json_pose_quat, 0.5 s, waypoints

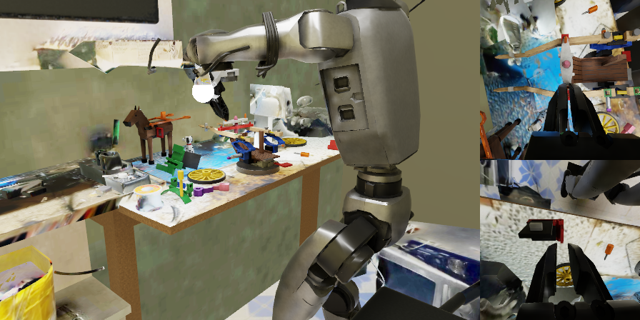R 168 -255 64, 0 4 -100, -19 98 4, 14. L 319 48 122, -13 -50 -85, -97 24 1, 4. Camera -363 749 302, 64 -71 -29, -74 -67 0
{"right": {"position": [0.168, -0.255, 0.064], "rotation": [0.004, -0.094, 0.995, 0.022], "gripper": 0.014}, "left": {"position": [0.319, 0.048, 0.122], "rotation": [0.216, 0.593, -0.759, 0.163], "gripper": 0.004}}

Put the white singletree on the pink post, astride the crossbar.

{"right": {"rotation": [0.006, -0.091, 0.996, 0.022], "gripper": 0.015}, "left": {"position": [0.319, 0.050, 0.114], "rotation": [0.219, 0.597, -0.755, 0.164], "gripper": 0.000}}
